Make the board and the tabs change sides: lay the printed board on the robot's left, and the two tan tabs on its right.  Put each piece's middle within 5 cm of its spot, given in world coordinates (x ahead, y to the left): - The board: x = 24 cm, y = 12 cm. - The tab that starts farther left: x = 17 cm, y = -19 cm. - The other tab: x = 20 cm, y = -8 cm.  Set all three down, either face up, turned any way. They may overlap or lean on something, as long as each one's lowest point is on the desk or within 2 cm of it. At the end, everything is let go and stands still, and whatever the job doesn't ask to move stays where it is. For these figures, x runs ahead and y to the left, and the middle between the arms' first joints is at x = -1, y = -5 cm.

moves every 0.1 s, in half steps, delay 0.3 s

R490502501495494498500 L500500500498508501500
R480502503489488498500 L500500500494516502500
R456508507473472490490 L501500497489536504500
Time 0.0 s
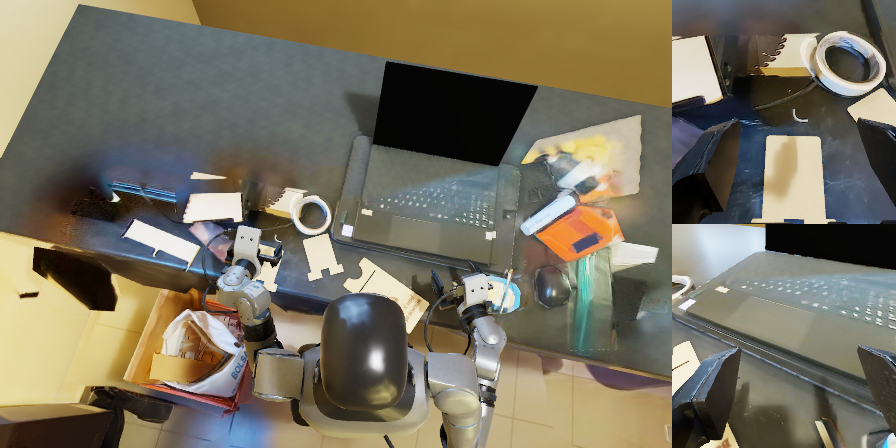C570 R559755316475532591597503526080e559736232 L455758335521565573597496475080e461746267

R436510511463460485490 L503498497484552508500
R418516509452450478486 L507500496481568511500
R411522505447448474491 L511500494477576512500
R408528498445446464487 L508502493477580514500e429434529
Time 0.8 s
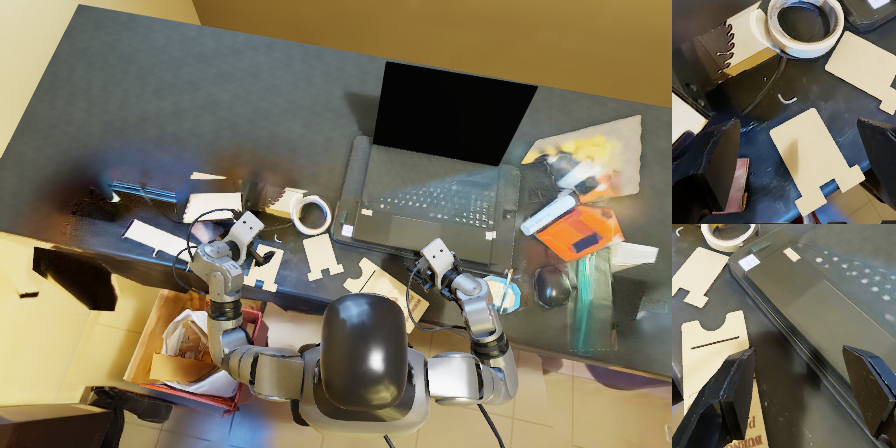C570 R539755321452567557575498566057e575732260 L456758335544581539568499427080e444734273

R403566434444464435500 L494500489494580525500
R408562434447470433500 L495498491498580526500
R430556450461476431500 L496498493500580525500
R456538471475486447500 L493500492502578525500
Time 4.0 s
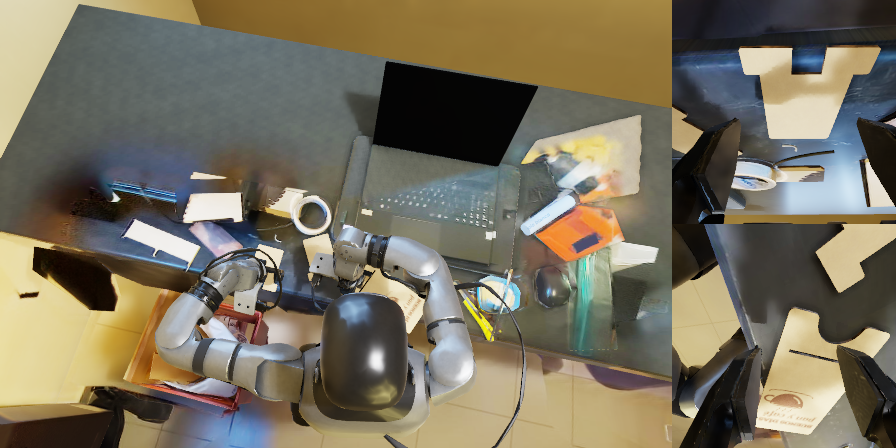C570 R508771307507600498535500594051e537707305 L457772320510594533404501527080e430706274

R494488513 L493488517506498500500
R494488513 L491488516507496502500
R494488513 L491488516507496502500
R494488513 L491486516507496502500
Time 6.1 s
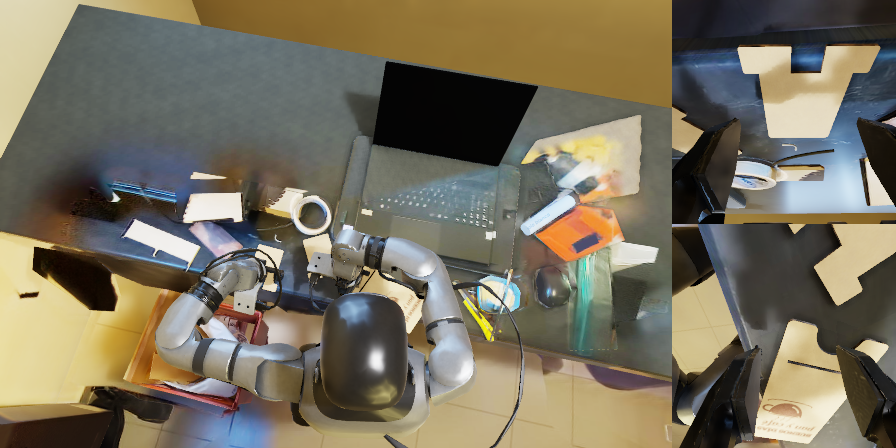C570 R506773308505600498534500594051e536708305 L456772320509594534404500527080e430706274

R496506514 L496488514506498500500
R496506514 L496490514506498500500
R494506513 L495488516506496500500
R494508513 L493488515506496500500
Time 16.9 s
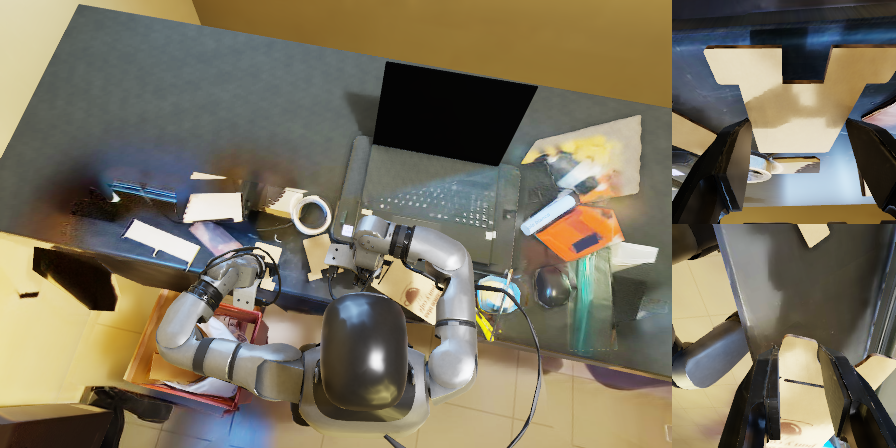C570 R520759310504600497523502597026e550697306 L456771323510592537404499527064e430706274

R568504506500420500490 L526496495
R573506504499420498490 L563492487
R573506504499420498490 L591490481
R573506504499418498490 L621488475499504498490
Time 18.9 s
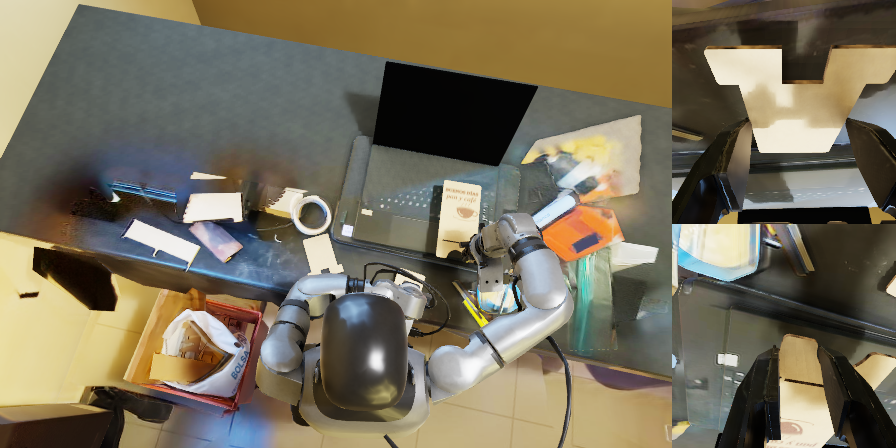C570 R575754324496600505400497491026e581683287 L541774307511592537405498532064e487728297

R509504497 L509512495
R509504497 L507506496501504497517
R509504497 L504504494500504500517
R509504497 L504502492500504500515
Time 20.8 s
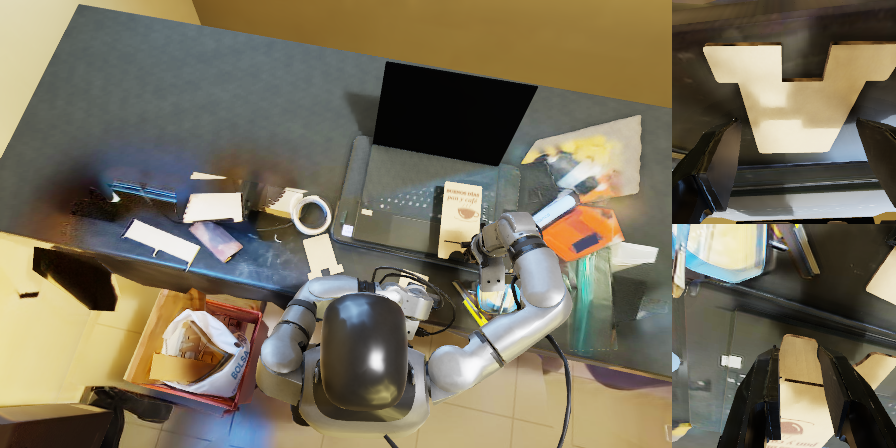C570 R577755324498600504400498491026e580683287 L543778307510593536405499531079e490727296

L465452508497494499500
L427458523495482498500e431480532
L405468533494472496500e412476532
L384484538492464496500
L383492534490462495500
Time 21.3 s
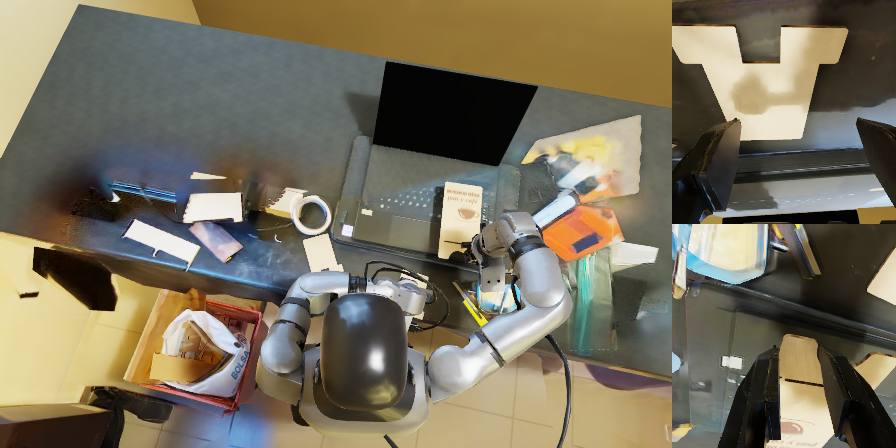C570 R577755323498600504400498491026e580683287 L535773311507593536403497525079e482725299

L383494536492462494500
L378492544494458494500
L388494543494462494500e413456486
L400494541493466492500e429452484
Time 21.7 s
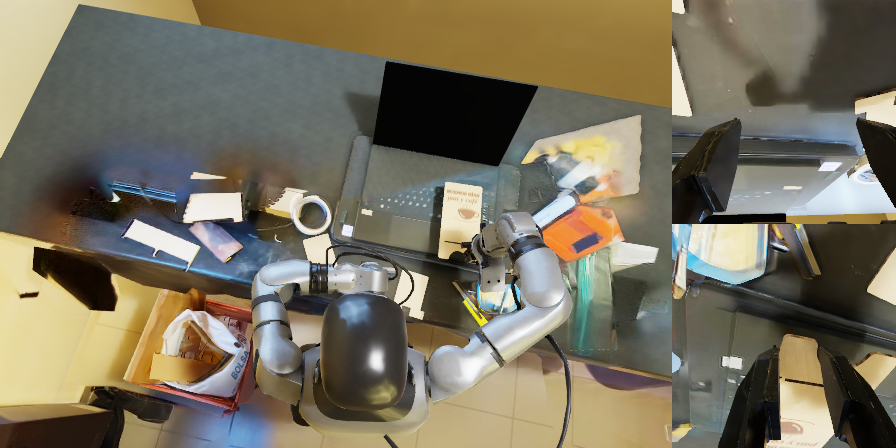C570 R577755323498600504400498491026e580683287 L510772320496595532400496499079e464721301

L431496528494478494500
L453504516494484496500
L484500510499494496500
L496498506
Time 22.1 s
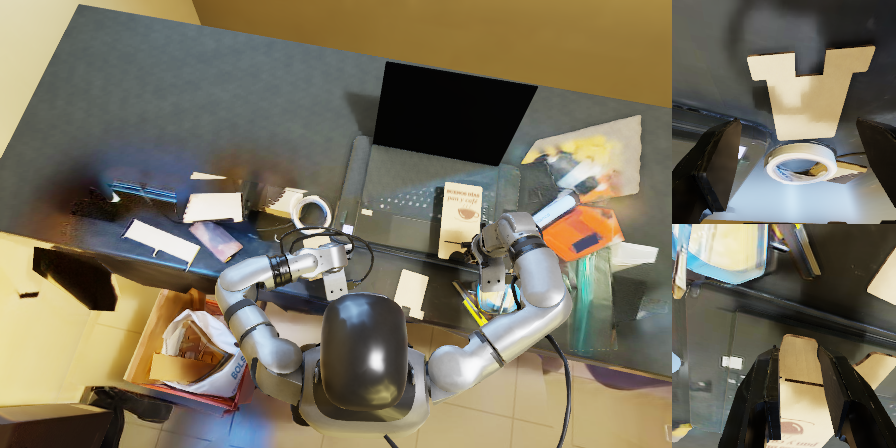C570 R577755323498600504400498491026e580683287 L489771328490596527403497475079e451716298

L503498501
hold
hold
L504498501
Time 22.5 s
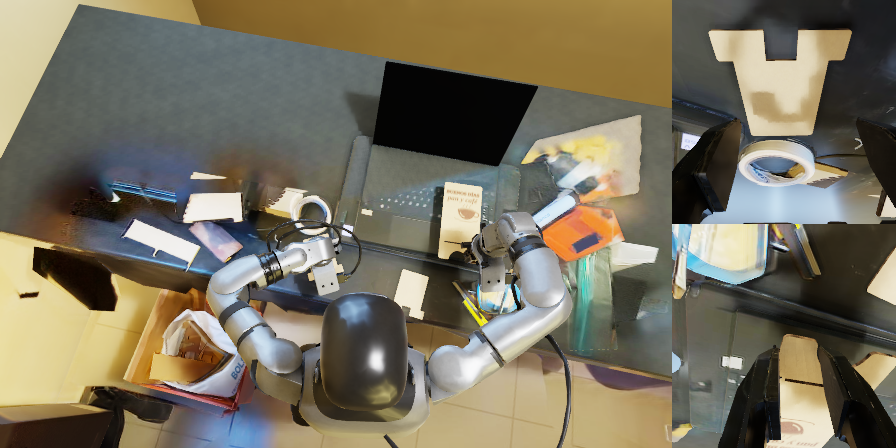C570 R577755323498600504400498491026e580683287 L487771329491596526404499472079e448714297

L504498501
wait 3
L506502500
L511504501
L513508502
L512510504502502499500
L508510506
L504512505
L503516503
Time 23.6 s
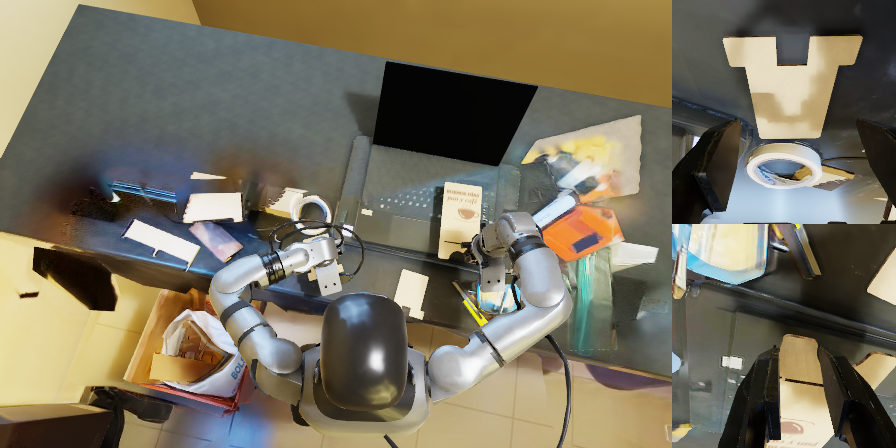C570 R577755323498600504400498491026e580683287 L490772329493596526404500474079e449715298

L501514502
L499516503e506496504
L497516503e504496505
L498516501
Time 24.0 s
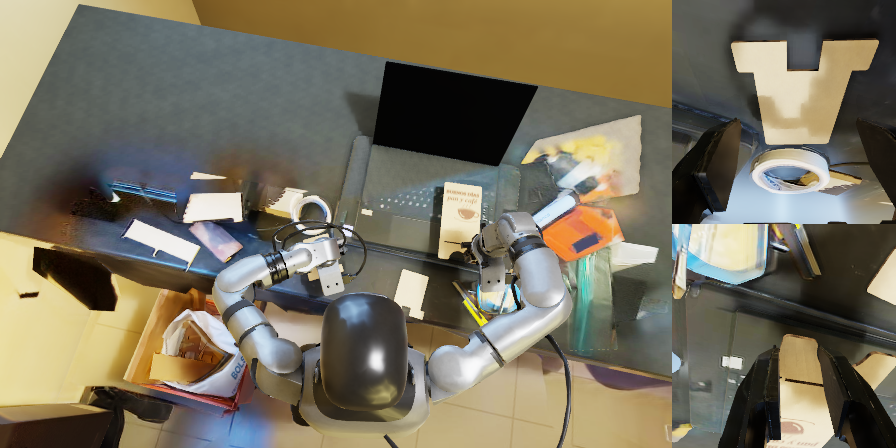C570 R577755323498600504400498491026e580683287 L491774329493596526403500474079e450716298

L497516499
L498518501
L498516501
L497516503
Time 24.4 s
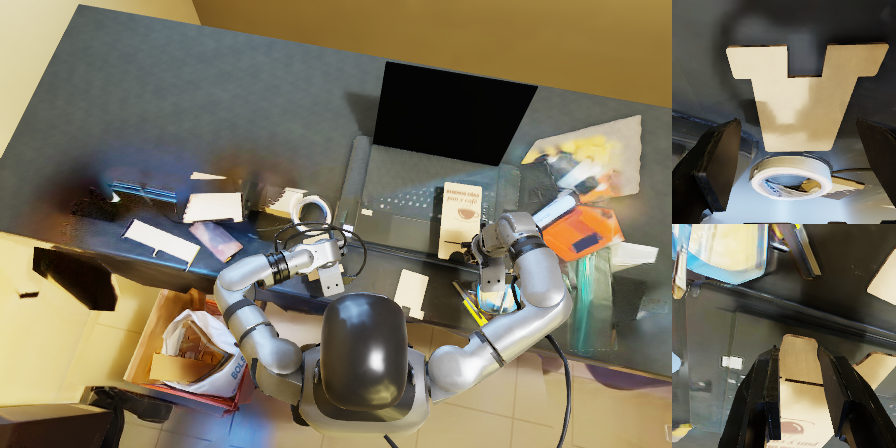C570 R577755323498600504400498491026e580683287 L491776329493596526403500474079e451716299

L497518503
L497516503
L500500500
L500500500
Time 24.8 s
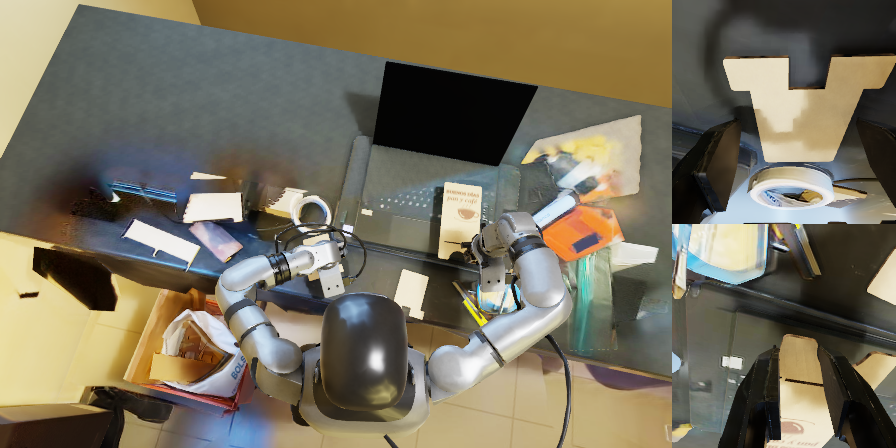C570 R577755323498600504400498491026e580683287 L491779329493596526403500474079e452717298

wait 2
L498504501
L498508501
L498508501500500500460
L497506499500500500460
L501506496499502498460
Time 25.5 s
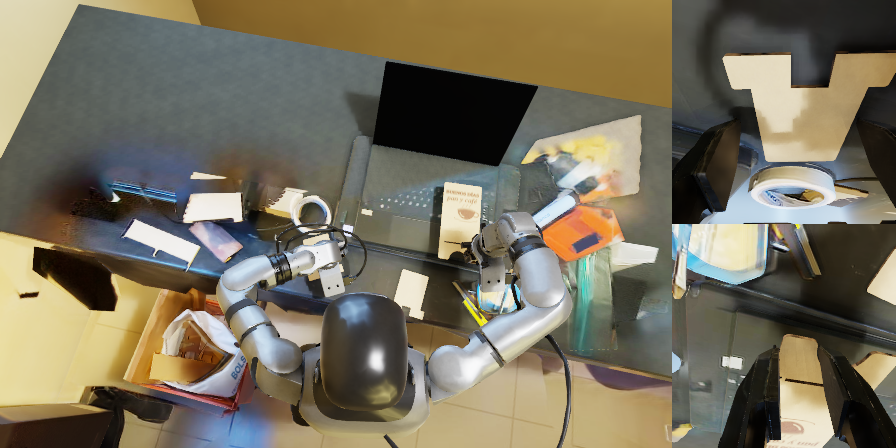C570 R577755323498600504400498491026e580683287 L491779330493596527403500474079e452717299

L501506496498502501460
L501506496498502501460
L501508496498500501460
L501474496
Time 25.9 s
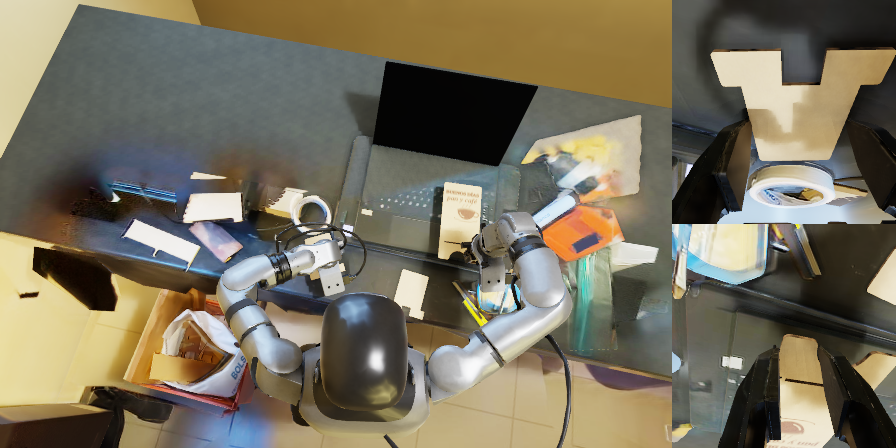C570 R577755323498600504400498491026e580683287 L491779330493596527404500473064e452717299

L501440496
L504446494
L506470498
L502494499
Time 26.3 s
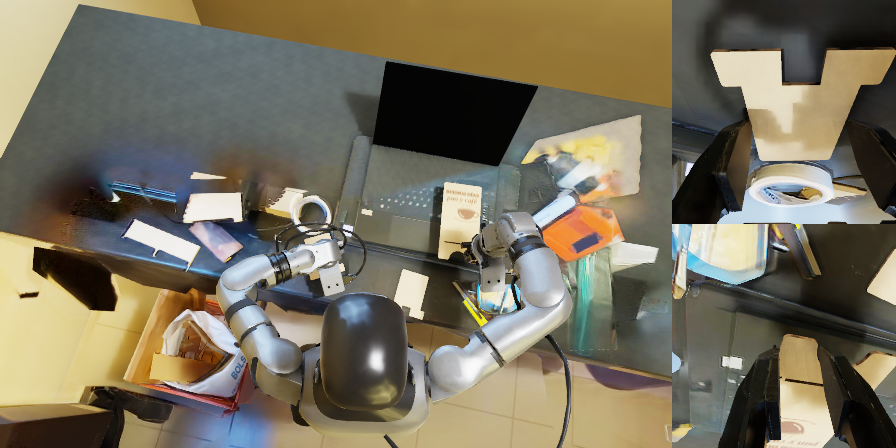C570 R577755323498600504400498491026e580683287 L490775330492596526404499473064e452716299

L501496502
L499496503
L499496503
L499496503
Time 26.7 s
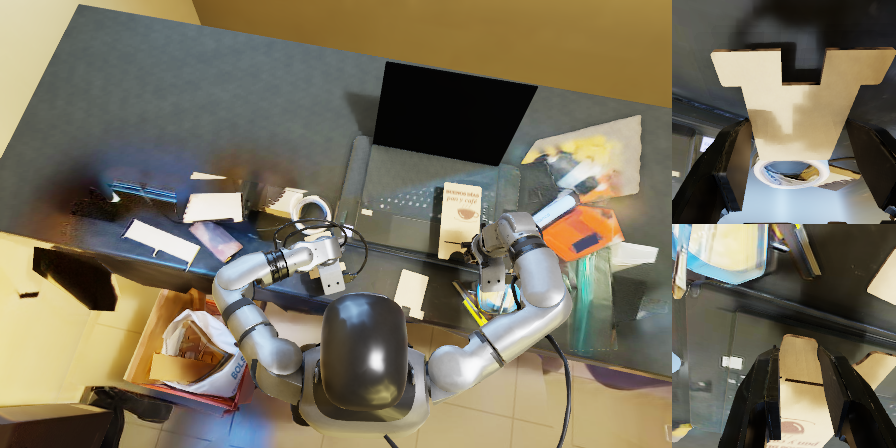C570 R577755323498600504400498491026e580683287 L491772329493596526404500474064e451714299

L499496503
L499496503
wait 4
L513500494500510500490
L525500485500518500490
L554498467500540500490
L576498451501556502490
L592504441503564503490
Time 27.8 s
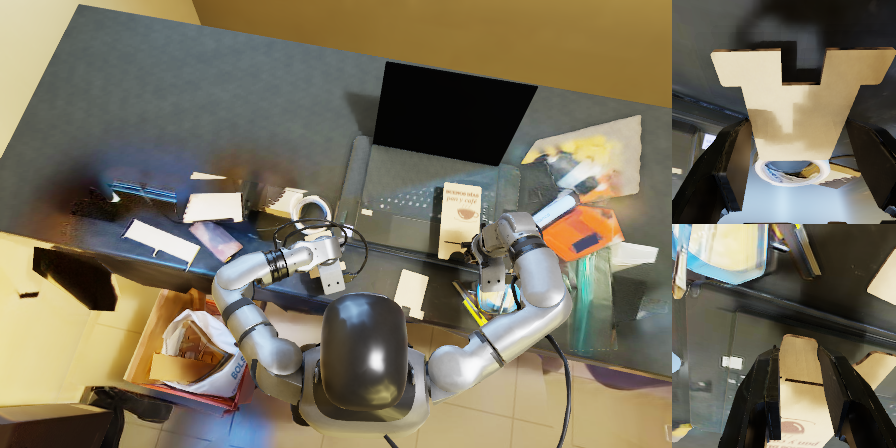C570 R577755323498600504400498491026e580683287 L493771329494596526403500477064e452714300

L595514438503562503490
L579526447501544504490
L562536458501526504490
L533538478501508504490
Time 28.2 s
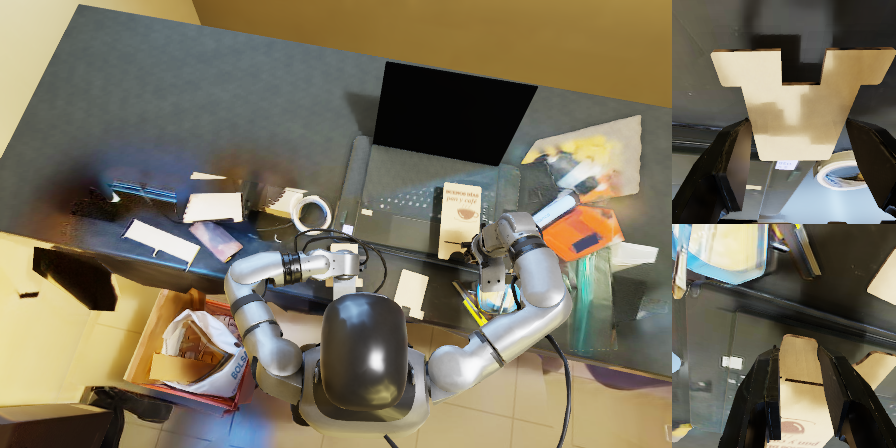C570 R577755323498600504400498491026e580683287 L509771319504596527401501512064e459716302

L519538487e525512500
L505528496e511502501
L501520497
L501510497500500500517
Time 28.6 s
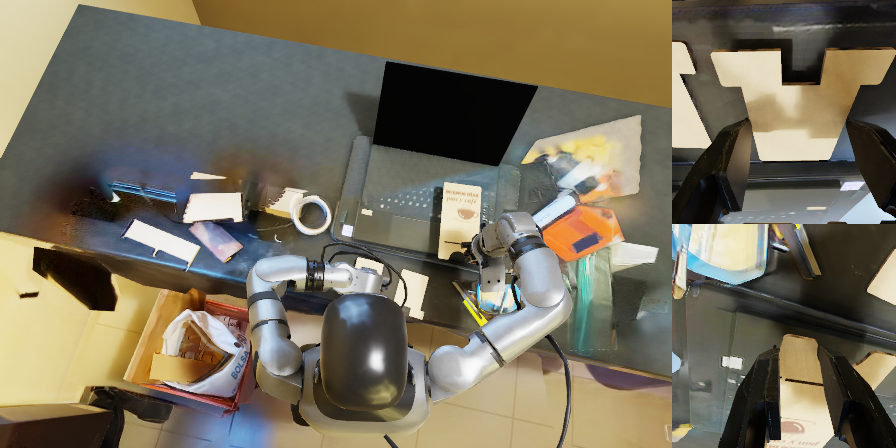C570 R577755323498600504400498491026e580683287 L517776313506596527403499523064e467719303

L502506499502500499517
L502504499502500499515
L501504497
L502504495
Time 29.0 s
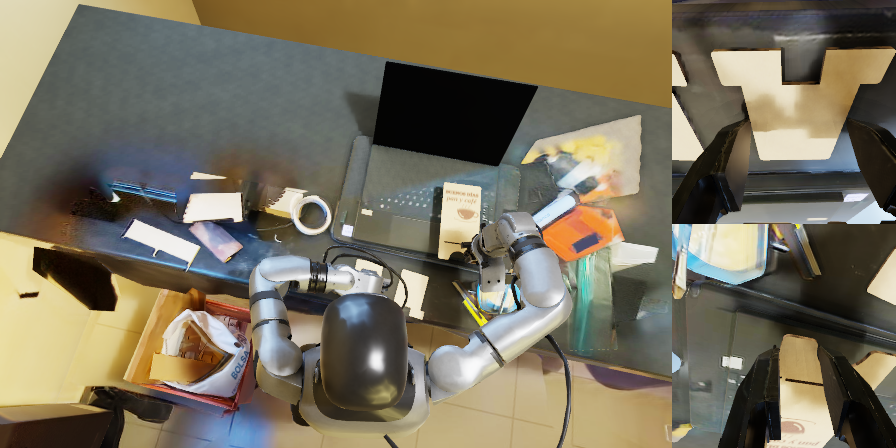C570 R577755323498600504400498491026e580683287 L517778313505596527403499523078e468719303

L502504495
L502504495
L502504495
L502504495
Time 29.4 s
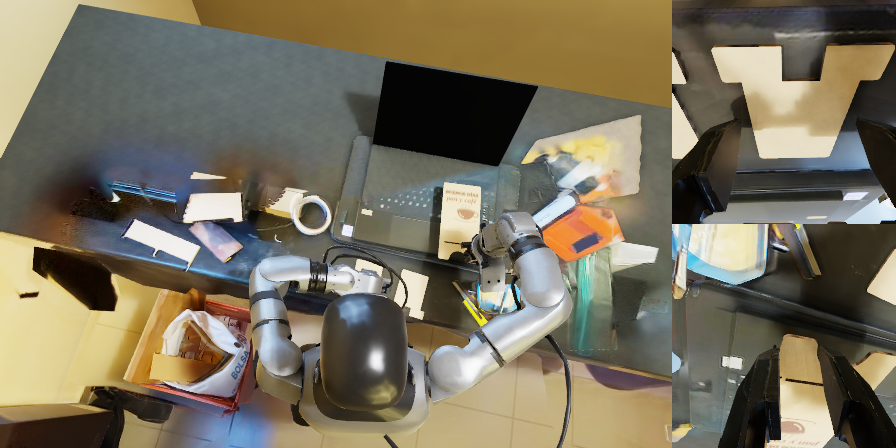C570 R577755323498600504400498491026e580683287 L517778313505596527403499523079e468719303

L502504495
L502504495
L501504497
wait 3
L497492499
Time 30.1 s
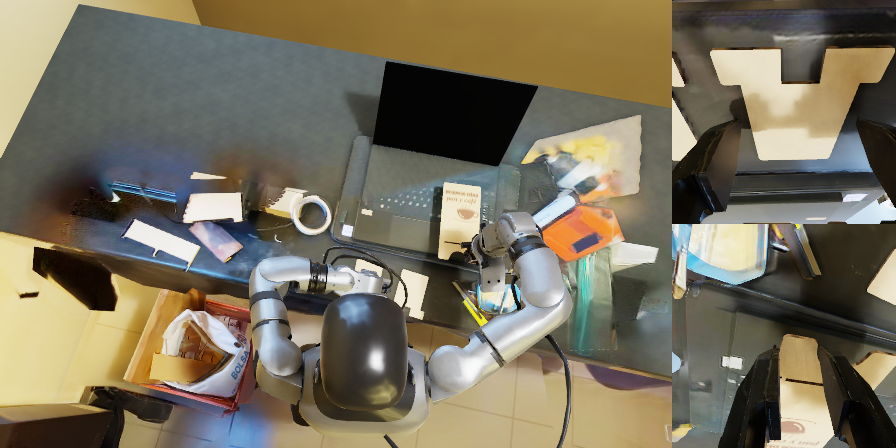C570 R577755323498600504400498491026e580683287 L517778313505596528403499523079e467719303

L494482500
L481462500
L466446505497496499500
L436442503496492499500
L412446503494488500500
R485500499500492500490 L389456502493484498500
R468502500500486500490 L380462503492482496500
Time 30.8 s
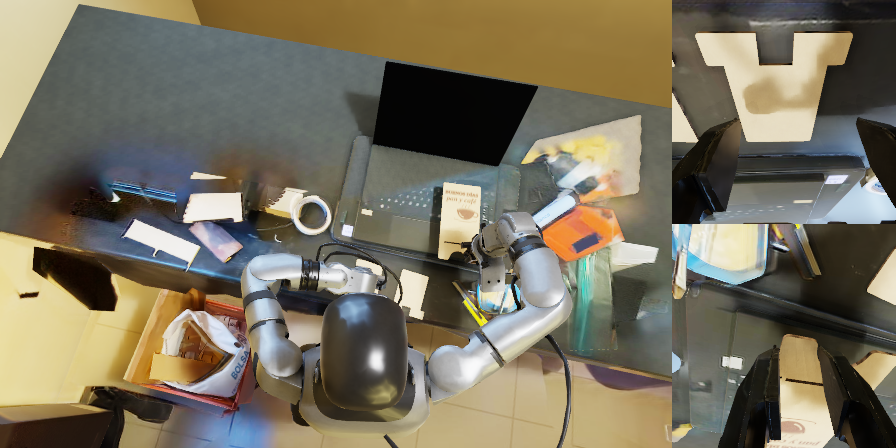C570 R577755323498600504400498491026e580683287 L510771314504596528402499520079e459714302

R427504502501466502490 L371468506493480498500e404434431
R394502507503452501490 L376470502490482497500
R360502506503438503490 L368472505490480497500
R351504505503434501490 L368476503488480496500
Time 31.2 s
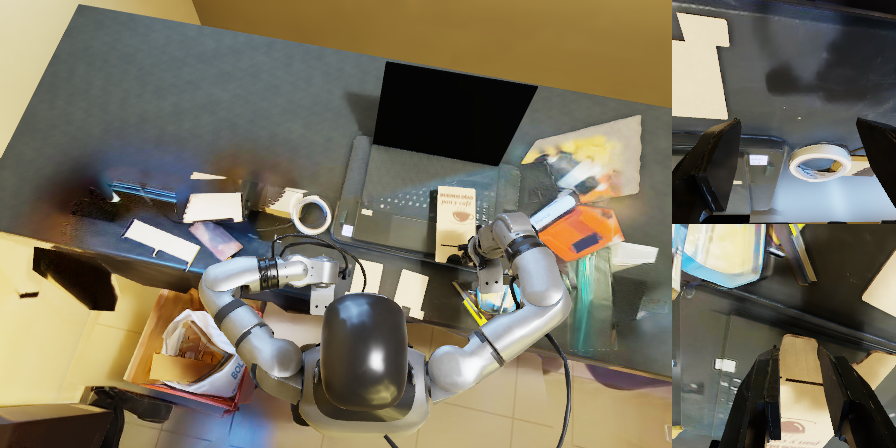C570 R572756323499600502402499482026e578683289 L487764317499596526400498505079e443705294

R344504503501430504490 L363474509490478497500
R349504503501432502490 L367472512492478496500
R348504506503430503490e399524552 L370474511492478496500
R351506509503430503490e385528542 L375476511493480498500
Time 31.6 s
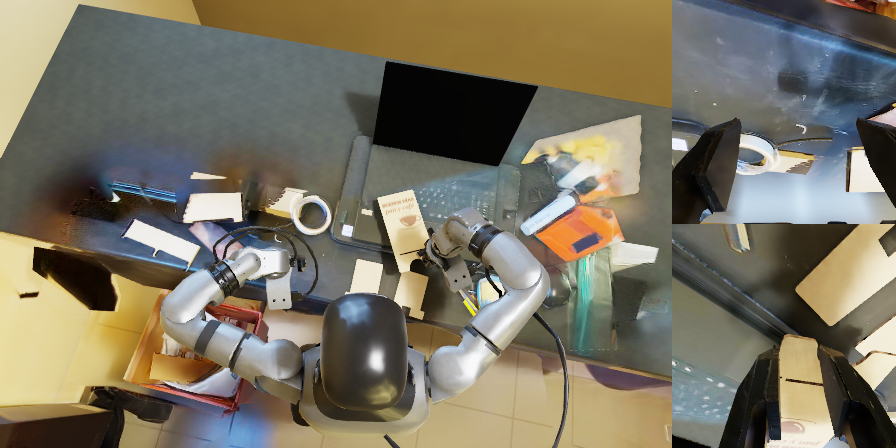C570 R546758324497600500417498444026e568685298 L462759319497597522400498492079e433696282

R355514510503430503490 L406480509495484498500
R364520515504428501490 L430486505496486499500
R378532521506440500490 L464492500497492499500
R389544521506450500490 L483494500
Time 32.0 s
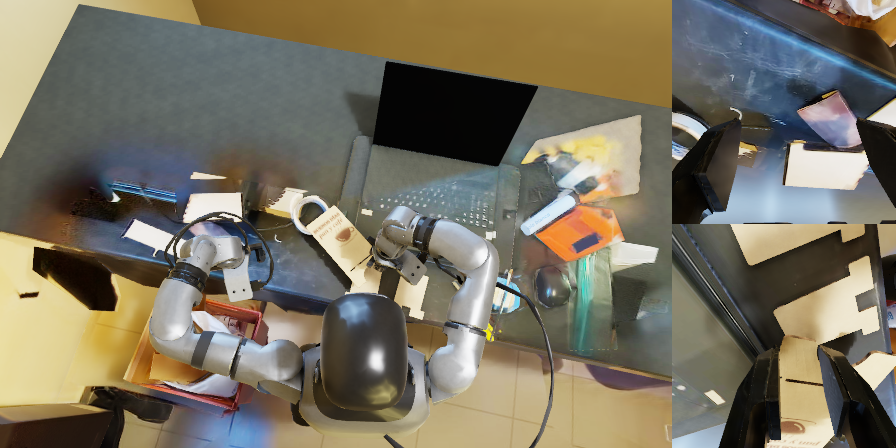C570 R520760323496600497445496417026e551689305 L444756321496598518402500482079e431693277

R422552525506472500490 L494496500
R444552528508486499490 L494496502
R476544527508498499490 L494496502
R486534522508500499490 L496496501
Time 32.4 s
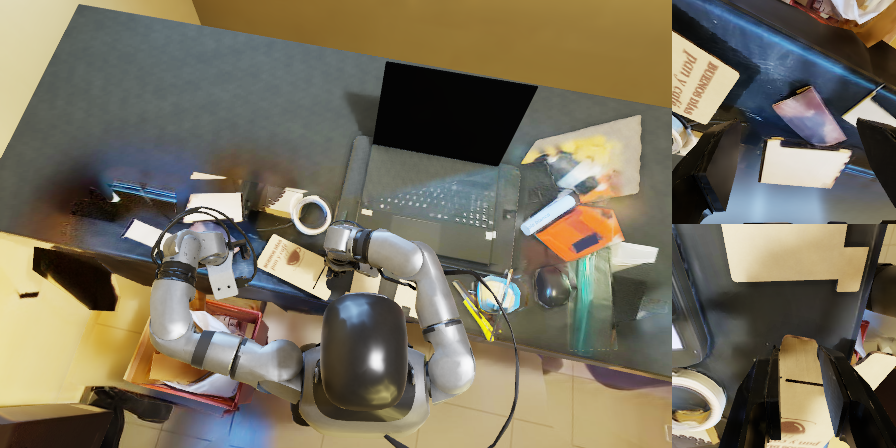C570 R493769321496600494482494402026e527697303 L438755322496599516402499479079e431692277

R502518525508502499490 L498496501
R505510520506500498490 L498496501
R507504514503498497515 L496496501
R506502511503498497516 L496496501
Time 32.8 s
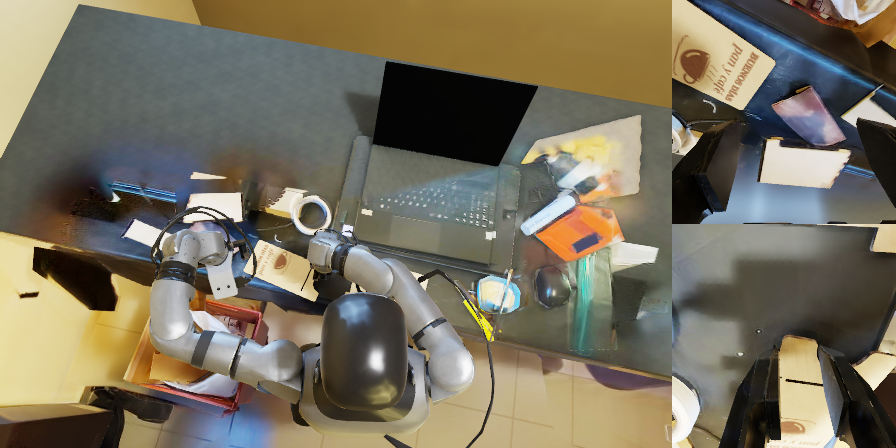C570 R488776322495600496483495402025e519704299 L438755322496599516402499478079e431692277

R505500509503498497513 L496496501
R505498509 L496496501
R507498508 L496496501
R507500508 L496496501
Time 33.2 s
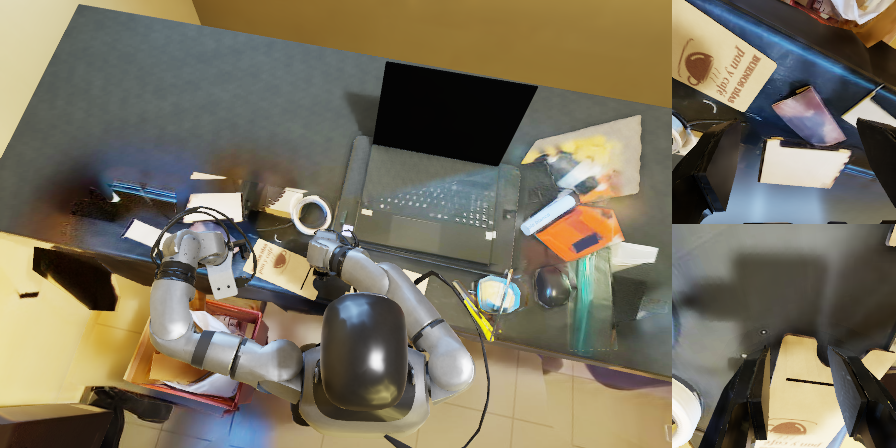C570 R489777323495600496483495402040e518706297 L438755322496599516402499478079e431692277

R504500507 L496496501
R504498507 L496496501
R507498508 L496496501
R506500506 L496496501
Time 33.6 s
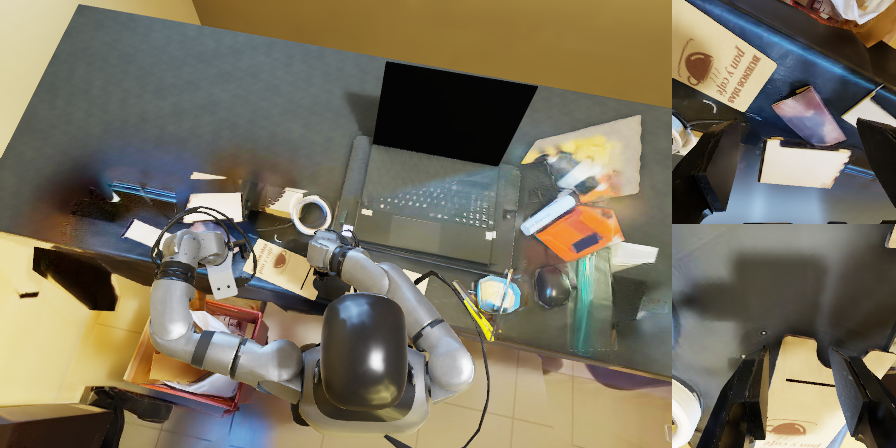C570 R489777323496600496483495402040e518706297 L438755322496599516402499478079e431692277

R504498507 L496496501
R503498508 L498496501
R503498508 L498498501
R504498507
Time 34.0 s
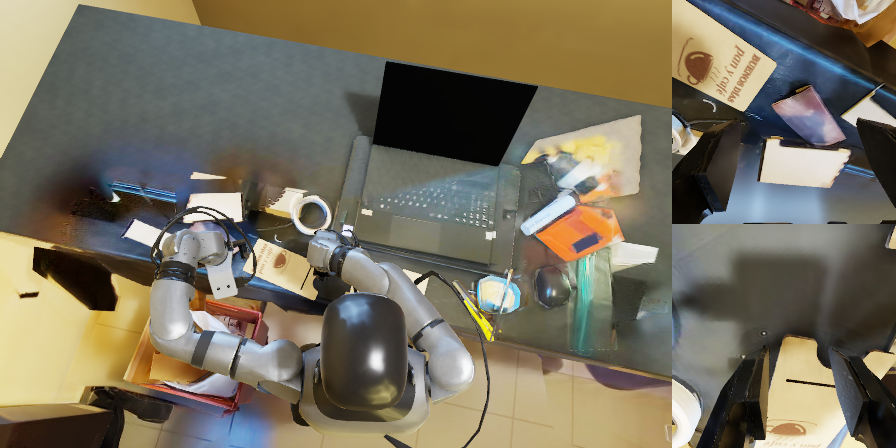C570 R489777323496600496483495402040e518706297 L438755322496599517402499478079e431692277

R505498509
R504498507
R504498507
R505498509
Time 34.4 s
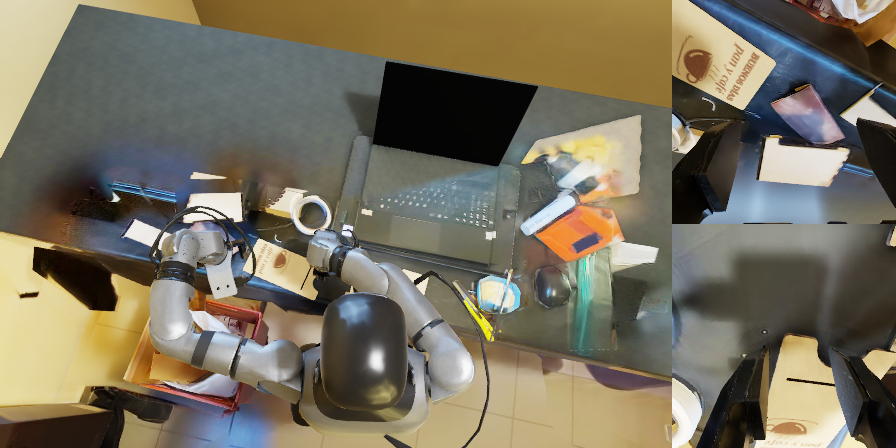C570 R489777323496600496483495402040e517706297 L438755322496598517402499478079e431692277

R504498507
R504490507
R504484507
R511464507504500501500
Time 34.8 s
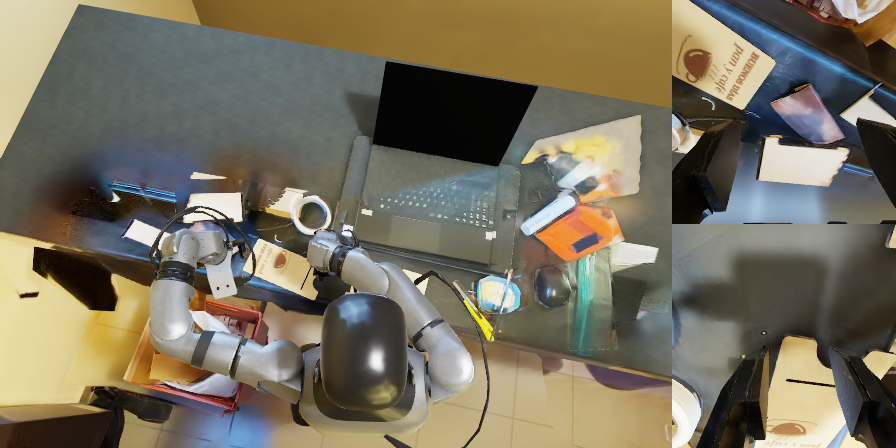C570 R489777323496600496483495402040e518705298 L438754322496598517403499478079e431692277

R518450504503500503500
R525442493500498506500
R530442488499496509500
R525456485499494509500
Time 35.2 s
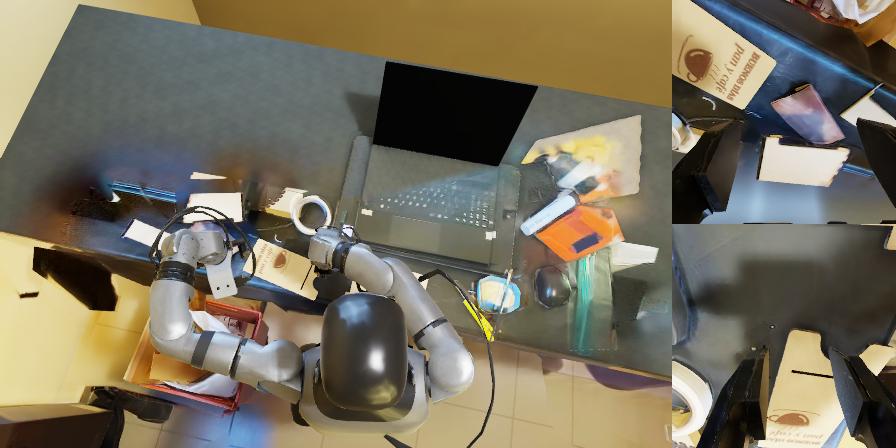C570 R490773325495600498482497402040e521702300 L438754322496598517403500477079e431692277

R519468489500496506500e539460510
R505484490e516476503
R501492497
R499498498
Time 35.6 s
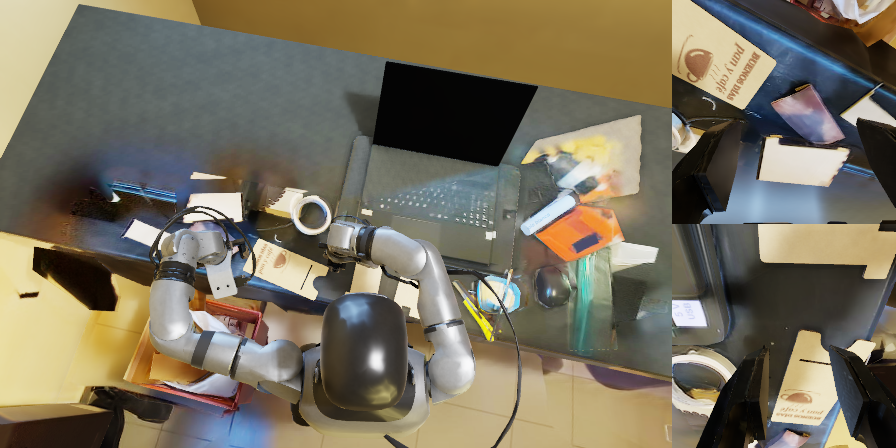C570 R497763325491600498482497402040e531692305 L438754322496598517403500477079e431692277

R501496502
R501496502
R501496504
R501496504
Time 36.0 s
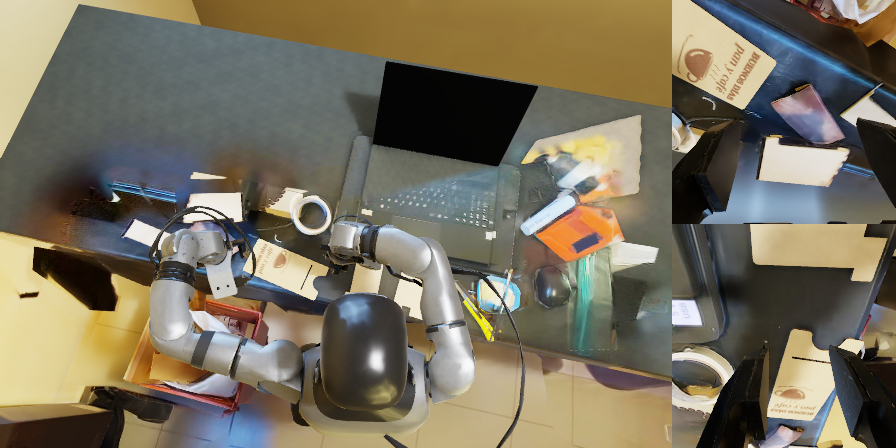C570 R497763324490599498483496402040e533691306 L438754322496598517403500477079e431692277

R501496504
R499496504
R499496504
R499496504
R499496504
R499496504
R499496504
R499496504
R501496504
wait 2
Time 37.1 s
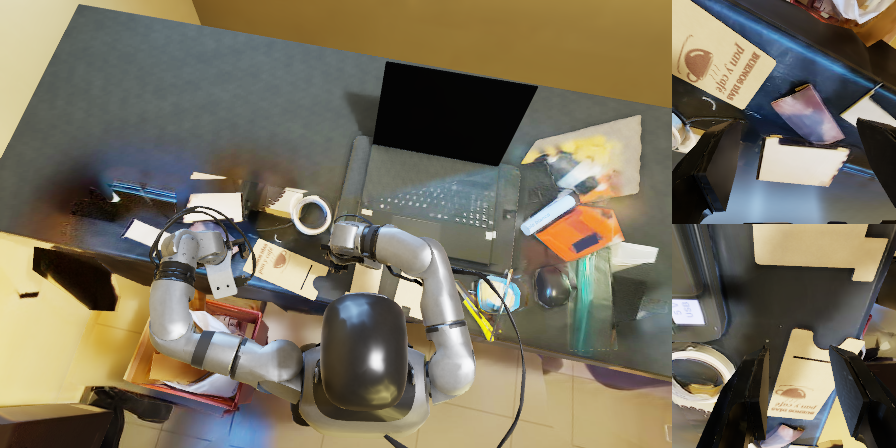C570 R497762324490599499483497402040e533690306 L438754322496598517403500477079e431692277

done
